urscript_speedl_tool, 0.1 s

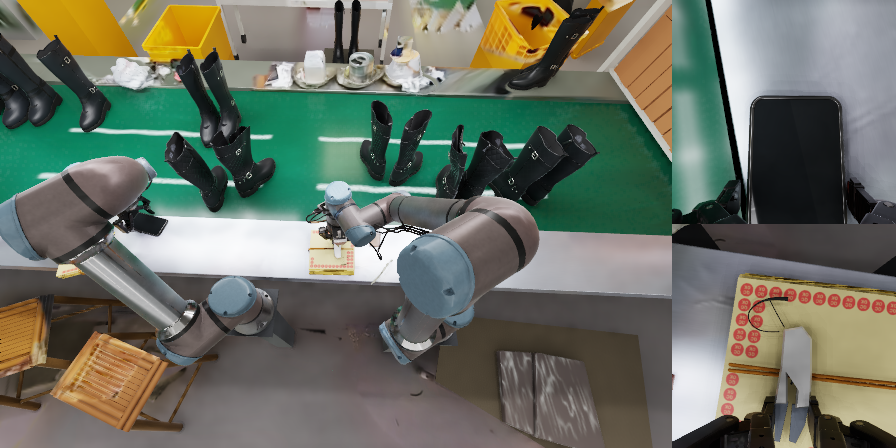R 10 967 465, 0 100 0, -100 0 -8, 30. L -770 1004 555, 16 99 -4, -26 0 -97, 87. Camera 1007, 0 88 48, 100 -1 0

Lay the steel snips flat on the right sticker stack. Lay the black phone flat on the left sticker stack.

speedl(in_tool([0.000, 0.000, 0.000, 0.00, 0.00, 0.00]), a=5) # right
rq_move(254) # right
speedl(in_tool([0.000, 0.000, 0.000, 0.02, -0.02, 0.00]), a=5) # left
rq_move(118) # left
